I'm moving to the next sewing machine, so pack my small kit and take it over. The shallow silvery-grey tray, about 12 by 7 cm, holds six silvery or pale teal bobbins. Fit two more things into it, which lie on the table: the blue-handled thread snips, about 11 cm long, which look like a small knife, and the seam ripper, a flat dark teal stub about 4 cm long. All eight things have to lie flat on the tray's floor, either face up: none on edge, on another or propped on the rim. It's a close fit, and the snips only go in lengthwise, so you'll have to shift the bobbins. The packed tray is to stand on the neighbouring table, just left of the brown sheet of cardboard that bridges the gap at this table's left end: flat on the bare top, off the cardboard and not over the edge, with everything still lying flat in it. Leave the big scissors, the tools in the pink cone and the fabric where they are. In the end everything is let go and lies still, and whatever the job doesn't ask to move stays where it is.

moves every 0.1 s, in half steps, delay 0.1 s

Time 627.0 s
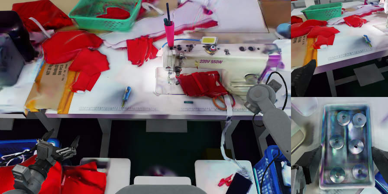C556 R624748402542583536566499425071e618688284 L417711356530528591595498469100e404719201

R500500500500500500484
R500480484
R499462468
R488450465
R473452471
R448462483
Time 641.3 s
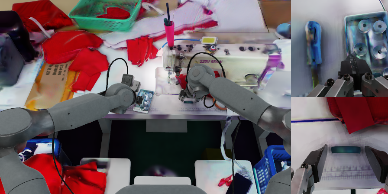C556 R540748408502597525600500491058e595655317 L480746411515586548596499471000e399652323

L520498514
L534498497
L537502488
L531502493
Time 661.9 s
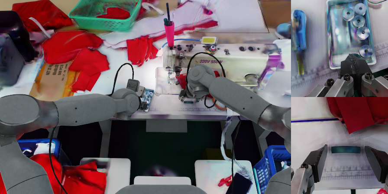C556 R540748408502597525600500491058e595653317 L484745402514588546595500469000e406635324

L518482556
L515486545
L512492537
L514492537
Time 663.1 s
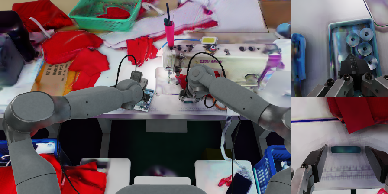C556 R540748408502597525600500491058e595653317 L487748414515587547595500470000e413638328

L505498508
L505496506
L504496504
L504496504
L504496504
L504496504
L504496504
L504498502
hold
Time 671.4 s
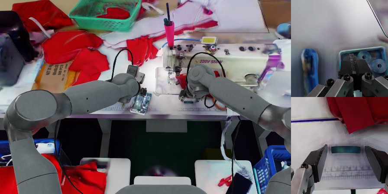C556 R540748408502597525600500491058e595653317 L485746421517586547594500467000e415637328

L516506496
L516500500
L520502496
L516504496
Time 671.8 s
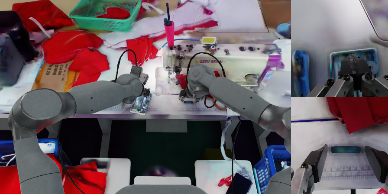C556 R540748408502597525600500491058e595653317 L489746420516587547594500467000e418637329

L508506497
L496500498
L492494497
L481474490
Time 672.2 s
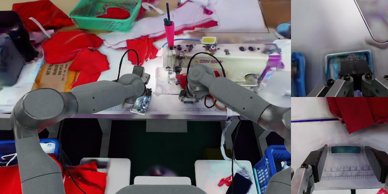C556 R540748408502597525600500491058e595653317 L490746420517587547594500467000e418636329

L475456487
L459464474
L452480461
L449496457
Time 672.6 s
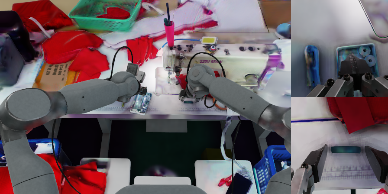C556 R540748408502597525600500491058e595653317 L484740416517586547594500467000e412632326

L469498471
L476498478
L476496478
L472496481
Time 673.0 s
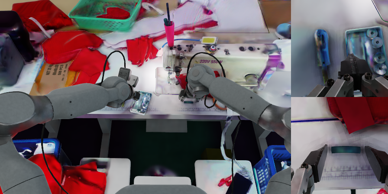C556 R540748408502597525600500491058e595653317 L478739411517587547594500467000e406629322

L478498482
L482498486
L485500487
L485498491
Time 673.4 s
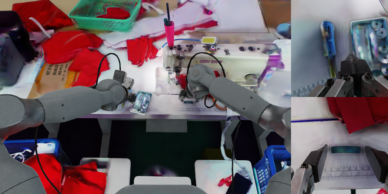C556 R540748408502597525600500491058e595653317 L473738407517587547594500467000e401628319

L485498491
L485498491
L489500491e497486492
L493502495e504488496
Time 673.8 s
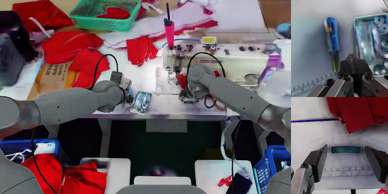C556 R540748408502597525600500491058e595653317 L471738406517587547594500467000e399627317

hold
hold
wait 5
R500500500500500500492 L500500500500500500540
R500500500500500500492 L500500500500500500540
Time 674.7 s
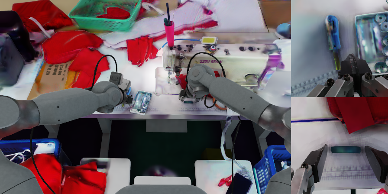C556 R540748408502597525600500491057e595653317 L470738405516587547594500467003e399626317

R500500500500500500484 L500500500500500500539
R500500500500500500484 L500500500500500500519
R500500500500500500484 L500500500500500500507
R500500500500500500488
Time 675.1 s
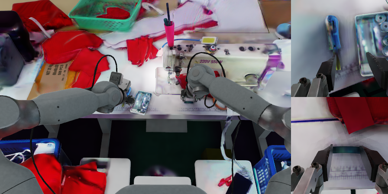C556 R540748408503597525600500491042e595653317 L470738405516587547594500467045e399626317

R500500500500500500492
R500500500500500500492
R500500500500500500492
R495470494 L485500512
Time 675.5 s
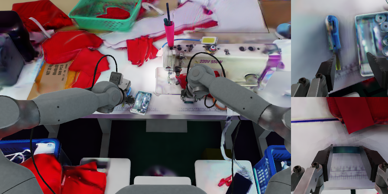C556 R540748408503597525600500491042e595653317 L470738405516587547594500467046e399626317

R493442489 L468500523500496500500
R493442495 L464498524
R484462498502488500490 L462500524500494500500
R471480493500474500490 L459502528
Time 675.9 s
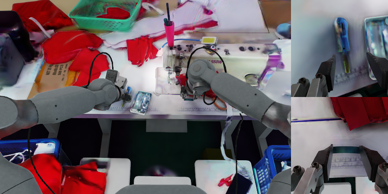C556 R538740406502597525600500492042e595648317 L466737408516587547595500469046e398626316

R457486496500466500490 L447502536500494500500
R456494498500464498490 L447506534500492500500
R472494503501464494490 L449508531500492500500
R484494506503466492490 L449508531498492500500
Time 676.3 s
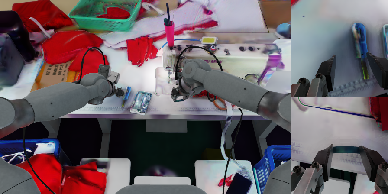C556 R526739404493597524598503517042e586632318 L458736415515586548596499472046e397627316

R480498504503466494490 L466508518
R468500501502464496490 L482508506
R464502502500466498490e436474506 L496510496e512488503
R460498504502466496490 L496510496e515484505
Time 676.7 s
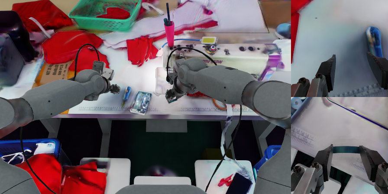C556 R518739404488597522590501543042e571619319 L453737418514587548597499475046e396628316

R460498506502466498490 L494502501
R454500503500464500490 L498496504
R456502500500464500490
R454502503502464500490
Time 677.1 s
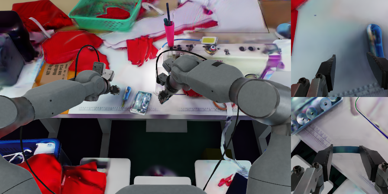C556 R510739403484597519576500565042e563619321 L453737418513587548597499475046e398626316

R450500503502464500490
R448500501500464500490e457512510 Le516482502
R470500503500480500490 Le516480502
R481500506502484500490
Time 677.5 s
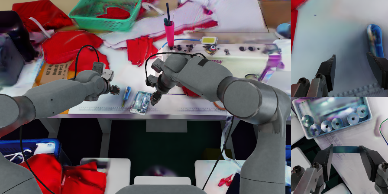C556 R500739403480597514559500581042e557621323 L453738418514587548597499475046e399625316

R476502504502480500490
R470502501500478500490
R484502502500488500490
R493500507502492500490
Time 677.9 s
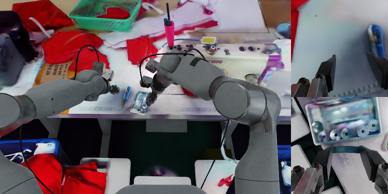C556 R494739402477597512546500589042e552623324 L452737418513587548597499475046e400624316

R488500503502488500490 Le514486501
R484500502500488500490 Le514484501
R488500501500490498490e501518508
R490500503500490498490e505520508
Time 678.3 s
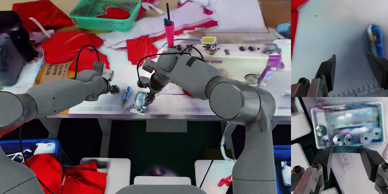C556 R492740403477597510539500592042e550625325 L453737418513587548597499475046e401623317

R480498502500490502490
R486498503500492502490
R492500501
hold
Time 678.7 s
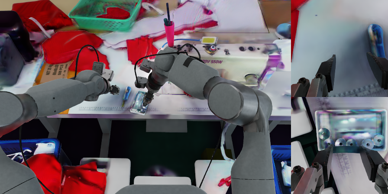C556 R490740402476597508534500594042e549627326 L452737418513587548597499475046e401623317

hold
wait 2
R479506510
R461510516502498500490
R457510512
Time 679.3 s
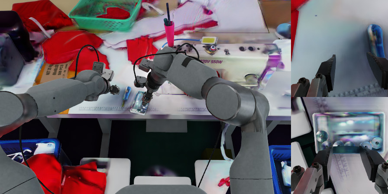C556 R488740404477597509533499594042e548629327 L452737418513587548597499475046e402622317

R473514507
R486518505
R496522500
R498520500
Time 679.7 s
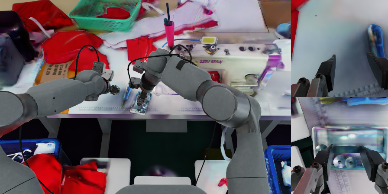C556 R483744405477597509532499595042e547636329 L452737418513587548597499475046e402622317

R498516500
R500510500
R504504498
R510500495
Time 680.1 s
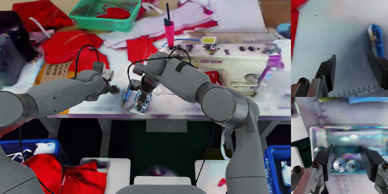C556 R483747405477597509532499595042e548638329 L452737418513587548597499475046e402622317

R509500493
R505498493
R505500493
R504498498
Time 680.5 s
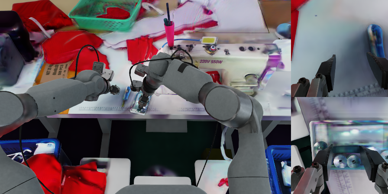C556 R485747404477597509532499595042e549637329 L452737418513587548597499475046e402622317

hold
hold
hold
R500498500500498500514
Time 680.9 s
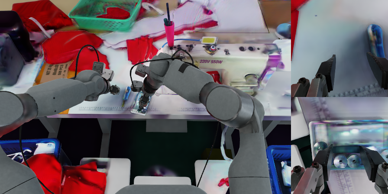C556 R485747404477597509533499595042e550637329 L452737418513587548597499475046e402622317

R500498500500498500505
hold
hold
hold
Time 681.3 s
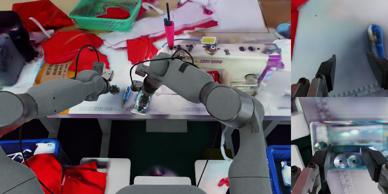C556 R485747404476597509532499595047e550636329 L452737418513587548597499475046e402622317

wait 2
R500476500 L515504505500500502500
R500452500 L529506509502500504500
R525452491504510504500 L533508509
R552470481507518509500 L526514503
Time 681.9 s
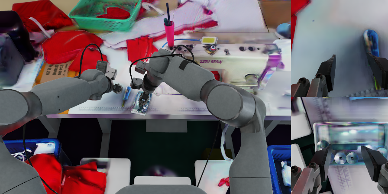C556 R486741404476597510533498594047e552633328 L456737420512586549597501475046e405622318

R569482465503520510500 L521514504498500504500
R539488468501512506500 L514510503
R535486470503512508500 L516510502
R547482469507516509500 L517512504
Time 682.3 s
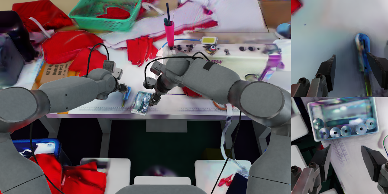C556 R497737401473595517545497589047e568626323 L460737421511586549597502474046e409623320

R567480469507520509500e578460454 L522514504500500502500
R537484470503512508500e535458466 L516512502
R543488471503512506500 L514512501
R558486474507518507500 L514514503498500504500
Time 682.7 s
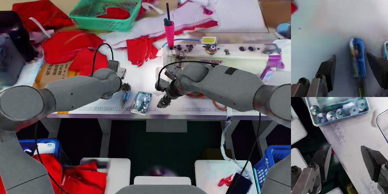C556 R507733397470592525555496583047e581620315 L464738422510586550597503474046e412624322

R569482471507522507500 L521516504
R543488471503514506500e532470463 L516512502
R540486474503512508500e528468461 L506516499
R558484474507518507500 L502520500
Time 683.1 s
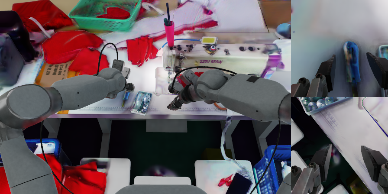C556 R518730393468589533566496575047e592616307 L467739423509586549596505474046e415624324

R571484471507522507500 L504526498
R543490471503514506500 L502520498
R542486476503514508500 L500520498
R554482476507518509500 L500524498
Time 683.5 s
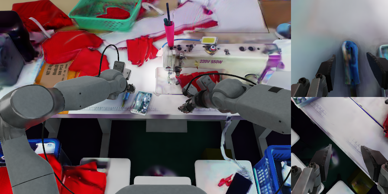C556 R529727389469586540575496566047e602614297 L468742423509587549596505474046e416626325

R566482473507520509500e556500434 L500528496
R542488474503514506500e533496452 L499524494
R534488480502512504500 L498518496
R532490483505510506500 L498516498e492516503
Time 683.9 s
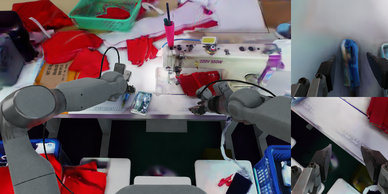C556 R540723385470583547582497557047e611614286 L468744423509587549596505474046e416628326

R532492483505510506500 L498516498e492516503
R525494485502508504500 L498514496
R517492488502506504500 L496510496
R515494492500506504500 L496510496
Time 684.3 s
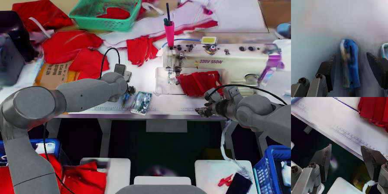C556 R546722383471581552586498551047e616616279 L469746423509587549596504474046e415629326

R513498493500506502500 L496512496
R513496493 L498510498
R511498491502504502500 L498506500
R511496493 L498504500
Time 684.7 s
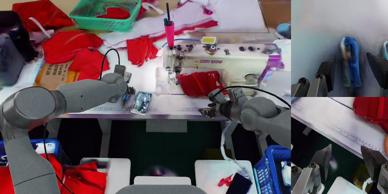C556 R549721382472580553588499548047e618617276 L468747423509587549596505474046e415630326

R507500493500502502500e503496490 L500504498
R504498496 L500504498
hold
R498500496
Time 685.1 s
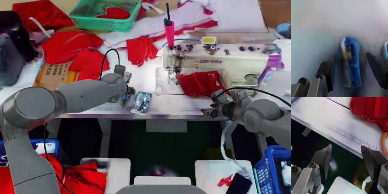C556 R551720381472579554588499547047e619617274 L468747423509587549596505474046e415630326

R498502498
R498502498
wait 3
L500500500502500500492
L500500500502500500492
L500502498500500500484
L500500500500500500484
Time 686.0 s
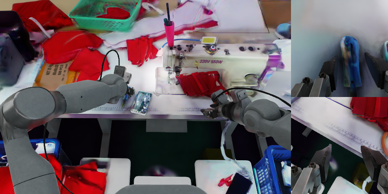C556 R551720381472579554588499547047e619617274 L468747423509586550596505474038e415630326

L500500502500500500484
L500500502500498500484
L500500502500500500492
L502500500500500500492
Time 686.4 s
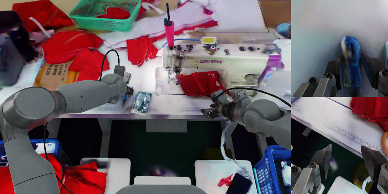C556 R551720381472579554588499547047e619617274 L468747423509586549597505474030e415630326

L502474500500500500492
L504448498
L525446491502506500490
L545458485502510500490
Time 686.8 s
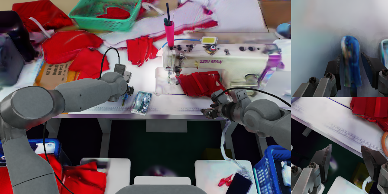C556 R551720381472579554588499547047e619617274 L469743422509587549596505474030e415628325

L535482484500508500490
L533488487502508500490e500496498
L531490487502506500490
L536492482500506500490
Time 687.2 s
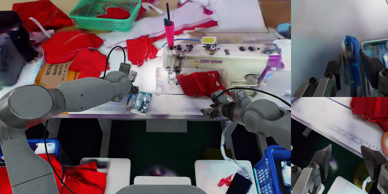C556 R551720381472579554588499547047e619617274 L475740419511587549595505468030e415626325

L531496485500506500490
L521494492
L516496496502504500490
L514498497
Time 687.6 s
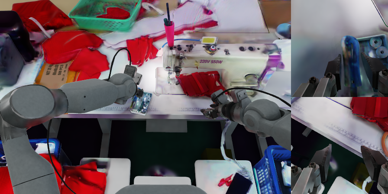C556 R551720381472579554588499547047e619617274 L480741416513587548594505465029e417625325

L514502495500504500490
L516506494
L516508494500504500490
L512508495e496512502
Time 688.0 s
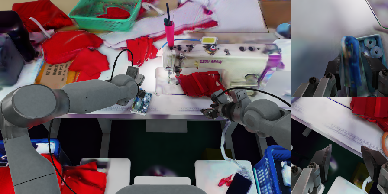C556 R551720381472579554588499547047e619617274 L482741415514587548593505463029e417626325

L506502497e492508501
hold
hold
hold
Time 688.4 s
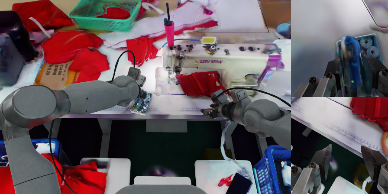C556 R551720381472579554588499547047e619617274 L484742415514587548593505462029e417627326

hold
L500506500
L500512498
L500516498
L500516500
L500512500
L500512502
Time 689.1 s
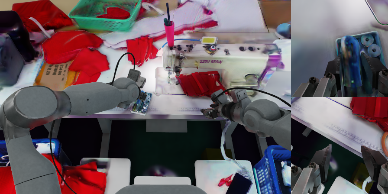C556 R551720381472579554588499547047e619617274 L484745414514587548593505463029e417628326

L500512502
L500510500e492516503
L502506500e492512501
hold
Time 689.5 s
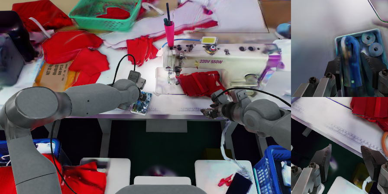C556 R551720381472579554588499547047e619617274 L484747414514587548592506462030e417630327

hold
hold
L500498502500498498514
hold
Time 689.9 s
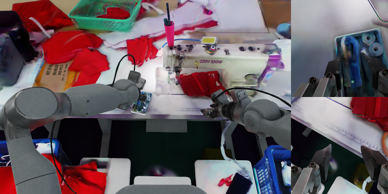C556 R551720381472579554588499547047e619617274 L484747414514587548593505463030e416631327

hold
L498500500500500500494
L500500500500500500491
L500500500500500500493
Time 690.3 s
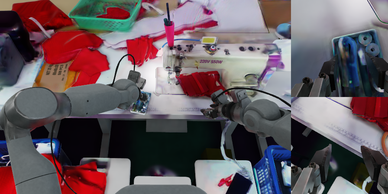C556 R551720381472579554588499547047e619617274 L484746415515587548593505463037e416631327

hold
hold
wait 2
L500478500
L500456500
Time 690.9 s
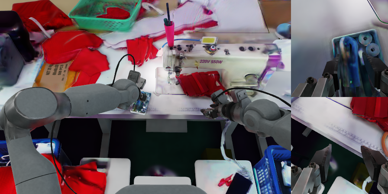C556 R551720381472579554588499547047e619617274 L484746414515587547593505463033e416631327

L503458494502496498500
L509474487502494496500
L510494477498496496500
L508490483500496496500
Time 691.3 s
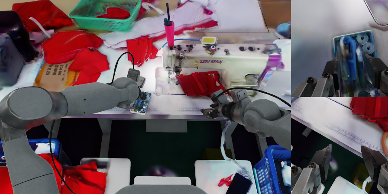C556 R551720381472579554588499547047e619617274 L484742412514587547594503466033e415628325

L507488489
L507490487500498496500
L507490485500496496500
L503488492
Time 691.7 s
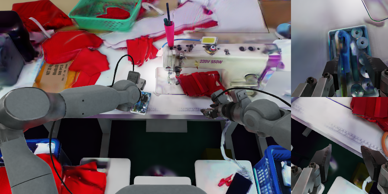C556 R551720381472579554588499547047e619617274 L485742409515587547595501468033e413628325

L506490495e490504497
L504490500e490506499
L504496500
L504502496
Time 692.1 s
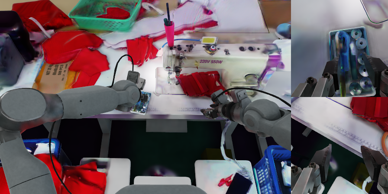C556 R551720381472579554588499547047e619617274 L485740409515586548595500470033e412628324

hold
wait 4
L498504500500498498540
L496506502500496498540
L496510502500496500540
